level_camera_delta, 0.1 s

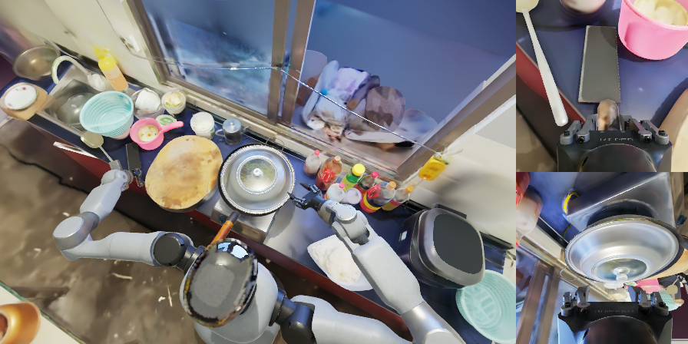R 144 972 378, -46 62 64, -80 1 -60, 61. L -670 1342 621, -10 84 53, 94 -10 33, 34. Camera 1365, 0 91 42, 100 0 0

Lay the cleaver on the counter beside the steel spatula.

R500500500500500500499 L497513502499499500466
